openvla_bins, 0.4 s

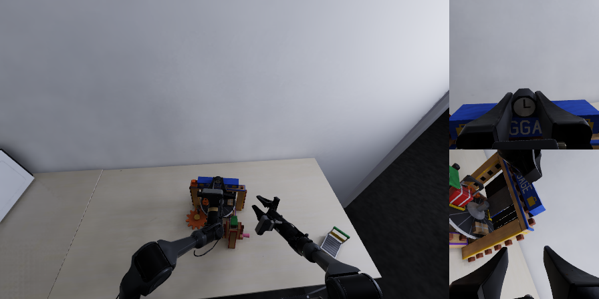R 143 236 833, -58 -46 67, 33 -89 -32, 45. L -30 138 848, 6 -77 63, 100 5 -4, 30. Camera 971, 2 -69 -72

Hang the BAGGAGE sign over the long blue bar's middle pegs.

128 128 128 128 128 128 114 127 131 132 128 128 128 43
